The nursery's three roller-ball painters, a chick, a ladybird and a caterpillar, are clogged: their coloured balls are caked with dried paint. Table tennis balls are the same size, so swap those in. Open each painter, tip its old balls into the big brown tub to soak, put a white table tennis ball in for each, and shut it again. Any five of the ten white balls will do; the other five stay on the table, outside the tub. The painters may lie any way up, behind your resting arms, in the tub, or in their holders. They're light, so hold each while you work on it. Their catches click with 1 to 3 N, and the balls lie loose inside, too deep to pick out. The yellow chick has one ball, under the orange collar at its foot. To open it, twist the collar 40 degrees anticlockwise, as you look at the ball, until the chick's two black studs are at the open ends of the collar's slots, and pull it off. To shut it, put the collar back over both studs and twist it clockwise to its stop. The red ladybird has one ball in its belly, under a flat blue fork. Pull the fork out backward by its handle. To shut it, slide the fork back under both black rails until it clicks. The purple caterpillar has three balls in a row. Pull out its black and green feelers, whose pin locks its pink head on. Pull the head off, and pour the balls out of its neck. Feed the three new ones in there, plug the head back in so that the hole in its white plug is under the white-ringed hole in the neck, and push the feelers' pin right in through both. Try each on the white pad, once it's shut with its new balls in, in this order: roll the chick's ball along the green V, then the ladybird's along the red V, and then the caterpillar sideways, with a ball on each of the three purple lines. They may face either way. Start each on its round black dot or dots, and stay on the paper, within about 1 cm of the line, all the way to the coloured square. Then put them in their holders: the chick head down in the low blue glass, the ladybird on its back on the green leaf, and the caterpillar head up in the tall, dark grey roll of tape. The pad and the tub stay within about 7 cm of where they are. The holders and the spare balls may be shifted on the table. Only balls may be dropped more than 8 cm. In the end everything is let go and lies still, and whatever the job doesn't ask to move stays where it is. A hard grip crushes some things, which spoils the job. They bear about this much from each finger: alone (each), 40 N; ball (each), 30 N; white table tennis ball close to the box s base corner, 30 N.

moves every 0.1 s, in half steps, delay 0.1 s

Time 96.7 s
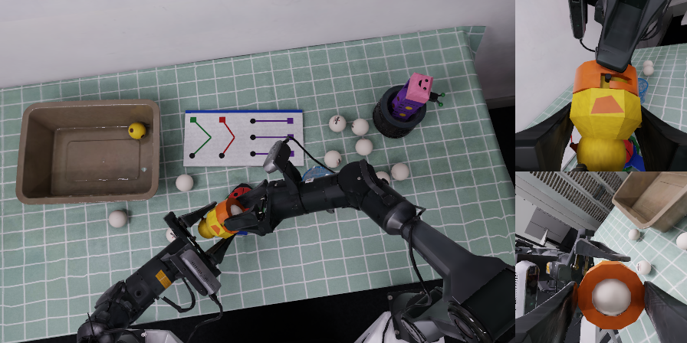C577 R485699273409539485521573565061 L481703271573517567559534427058

L499490504506500500490
L499490504506500500490
R500500500496500500490 L499490502506500500490
R500500500495500502490 L499490502506500500490
R500500500495498502490 L499492502
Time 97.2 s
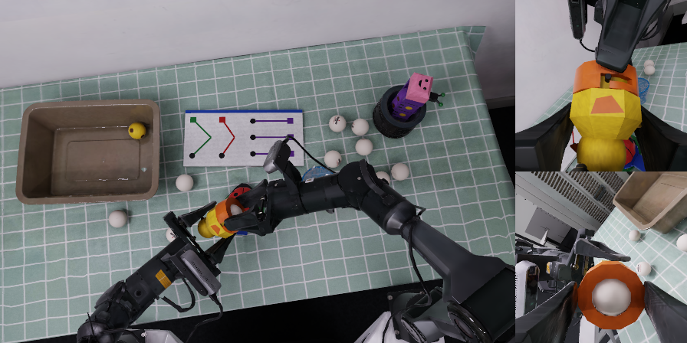C577 R485699273409539485520573565061 L481702271573517567559536427058

R499502502494498504490 L499492502
R499502502495498502490 L499494502
L499494502
L502494501
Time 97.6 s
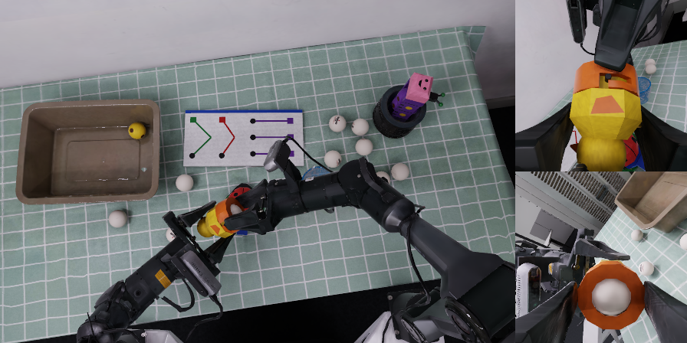C577 R485699273408537483519575563061 L481702271572517567558538428058

L502494501
L502494501
L502494501
L502496501
L502496501
R501500498493506495490 L502496501
R502500501488510493490 L503496499
R502502501477518489490 L503496499
